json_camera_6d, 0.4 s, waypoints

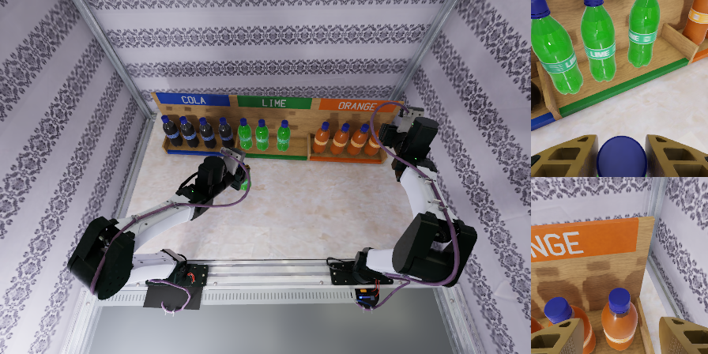R 434 -165 786, 20 -60 78, 98 17 -12, 47. L -82 -40 823, 48 -45 76, 85 45 -27, 29. Camera 848, -1 -49 -87
{"right": {"position": [0.434, -0.165, 0.786], "rotation": [0.060, -0.783, -0.620, 0.979, 0.167, -0.117], "gripper": 0.047}, "left": {"position": [-0.082, -0.040, 0.823], "rotation": [0.221, -0.772, -0.596, 0.850, 0.452, -0.270], "gripper": 0.029}}

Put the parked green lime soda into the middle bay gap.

{"right": {"position": [0.436, -0.149, 0.778], "rotation": [0.058, -0.800, -0.597, 0.980, 0.160, -0.119], "gripper": 0.047}, "left": {"position": [-0.064, -0.084, 0.777], "rotation": [0.200, -0.754, -0.626, 0.850, 0.451, -0.272], "gripper": 0.000}}
